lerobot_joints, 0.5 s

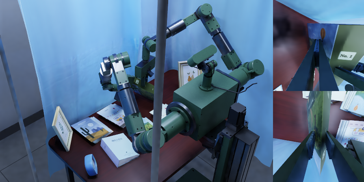R joints -136 -93 153 -89 -40 -67 57, 477 -74 152, -1 6 -100, -24 97 6, 22. L joints -40 106 -112 90 -88 38 42, 522 -40 102, 12 -83 -55, 8 -55 83, 0. Camera -753 1144 1496, 57 -53 -63, -68 -73 0
{"right_j1.pos": -136.1, "right_j2.pos": -92.9, "right_j3.pos": 152.7, "right_j4.pos": -88.6, "right_j5.pos": -39.8, "right_j6.pos": -67.0, "right_j7.pos": 56.7, "right_grip.pos": 26, "left_j1.pos": -39.6, "left_j2.pos": 106.4, "left_j3.pos": -111.9, "left_j4.pos": 89.7, "left_j5.pos": -88.0, "left_j6.pos": 38.2, "left_j7.pos": 41.6, "left_grip.pos": 0}

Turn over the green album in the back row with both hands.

{"right_j1.pos": -136.6, "right_j2.pos": -90.4, "right_j3.pos": 153.3, "right_j4.pos": -89.2, "right_j5.pos": -39.0, "right_j6.pos": -65.6, "right_j7.pos": 55.1, "right_grip.pos": 0, "left_j1.pos": -41.9, "left_j2.pos": 108.3, "left_j3.pos": -111.6, "left_j4.pos": 89.1, "left_j5.pos": -83.8, "left_j6.pos": 37.6, "left_j7.pos": 34.5, "left_grip.pos": 0}
